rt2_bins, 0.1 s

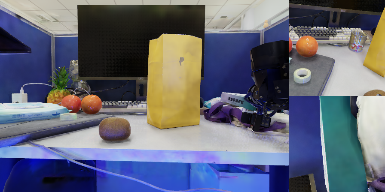R 400 -332 96, 88 -46 -10, -1 19 -98, 81. L 233 230 179, 93 -36 -4, -35 -92 14, 89. Camera -42 -12 117, 100 0 -4, 0 -100 0

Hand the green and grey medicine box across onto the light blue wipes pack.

0 130 127 128 128 128 128 20 128 128 128 128 128 128 0
